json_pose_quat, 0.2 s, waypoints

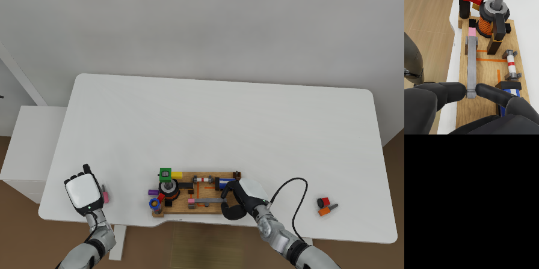R 322 -98 98, 6 67 -74, 100 0 9, 12, tips -11 98 187, -10 125 190, -17 98 120, -37 101 116, -58 103 121. L 411 336 99, 75 30 -59, 55 23 81, 32, tips -6 80 199, -5 127 203, 5 92 124, 26 97 121, 46 101 126. Camera -3 -30 1193, 45 0 -89, 0 -100 0
{"right": {"position": [0.322, -0.098, 0.098], "rotation": [0.224, -0.648, -0.672, -0.281], "gripper": 0.012, "thumb": [-0.011, 0.098, 0.187], "index": [-0.010, 0.125, 0.190], "middle": [-0.017, 0.098, 0.120], "ring": [-0.037, 0.101, 0.116], "little": [-0.058, 0.103, 0.121]}, "left": {"position": [0.411, 0.336, 0.099], "rotation": [0.255, 0.498, 0.741, 0.372], "gripper": 0.032, "thumb": [-0.006, 0.080, 0.199], "index": [-0.005, 0.127, 0.203], "middle": [0.005, 0.092, 0.124], "ring": [0.026, 0.097, 0.121], "little": [0.046, 0.101, 0.126]}}

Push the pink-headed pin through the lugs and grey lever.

{"right": {"position": [0.322, -0.098, 0.099], "rotation": [0.223, -0.647, -0.673, -0.282], "gripper": 0.000}, "left": {"position": [0.403, 0.331, 0.098], "rotation": [0.232, 0.571, 0.684, 0.392], "gripper": 0.039, "thumb": [-0.006, 0.081, 0.198]}}
